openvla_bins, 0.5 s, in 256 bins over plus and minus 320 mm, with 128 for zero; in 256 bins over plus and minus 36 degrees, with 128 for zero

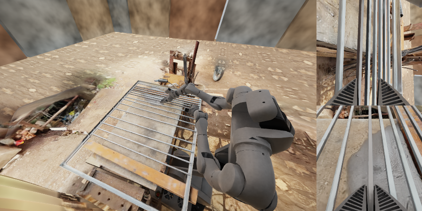R 34 -44 1294, -66 34 67, 34 -65 67, 12. L 336 17 1158, 7 -19 98, 17 -97 -20, 35. Camera 901, 0 -72 -69

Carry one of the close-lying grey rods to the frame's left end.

127 123 125 125 132 124 0 129 128 128 128 128 128 77
